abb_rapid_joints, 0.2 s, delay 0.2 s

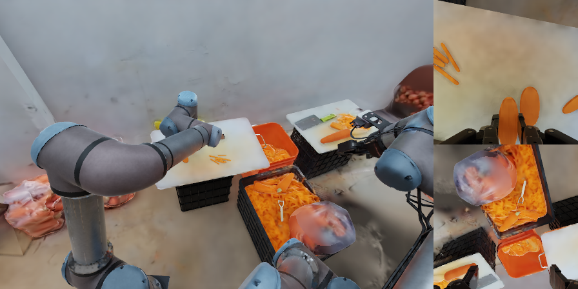R joints 44 -127 112 -94 -69 -40, 374 -362 786, 47 3 -88, 1 100 4, 88. L joints 68 -70 98 -121 -87 -49, 613 208 498, 6 3 -100, -46 89 0, 26. Camera -112 73 1326, 67 1 -74, 5 -100 3
T_ROB_R: MoveAbsJ [44.4,-126.6,111.6,-93.6,-69.4,-40.5], vmax, fine, tool0;
T_ROB_R: g_MoveTo 87.6;
T_ROB_L: MoveAbsJ [67.7,-69.8,98.3,-120.6,-87.4,-49.3], vmax, fine, tool0;
T_ROB_L: g_MoveTo 25.6;

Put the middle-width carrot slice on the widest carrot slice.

T_ROB_L: MoveAbsJ [68.5,-71.3,102.1,-123.0,-87.5,-48.5], vmax, fine, tool0;
T_ROB_L: g_MoveTo 0.1;
